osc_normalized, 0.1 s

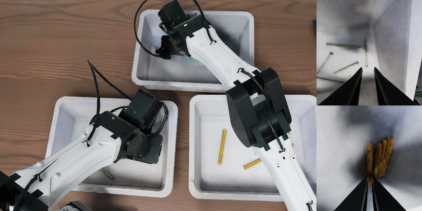R 521 12 20, 44 -17 -88, 89 -1 45, 7. L 201 131 63, 13 -12 -98, -18 -98 9, 25. Camera -5 10 873, 37 12 -92, 8 -99 -10

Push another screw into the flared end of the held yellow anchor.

[0.016, 0.001, -0.001, 0.000, 0.000, 0.000, 0.96, 0.000, 0.000, 0.000, 0.000, 0.000, 0.000, 0.44]
